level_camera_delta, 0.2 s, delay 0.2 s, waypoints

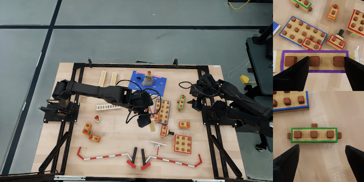R 331 938 392, -47 87 16, 32 0 95, 59. L 55 818 263, 58 81 0, 24 -17 -96, 45. Camera 1034, 0 91 42, 100 0 0

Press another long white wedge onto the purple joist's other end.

R500500500500500500499 L487502478506517503455
